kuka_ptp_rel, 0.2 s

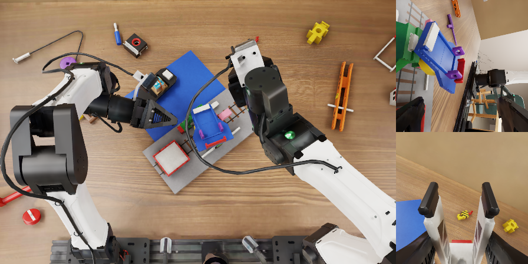R joints 32 79 53 0 24 -10, 394 -83 253, 91 9 -40, 24 -91 33, 44. L joints 1 117 75 -76 70 46, 301 96 145, -14 -95 -29, -30 -24 92, 68. Camera 29 21 890, 31 1 -95, -1 -100 -1

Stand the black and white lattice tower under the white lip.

R: PTP_REL {A1 3.48, A2 -1.05, A3 -1.15, A4 1.96, A5 -0.38, A6 3.77}
R: GRIP(0.0)
L: GRIP(67.6)
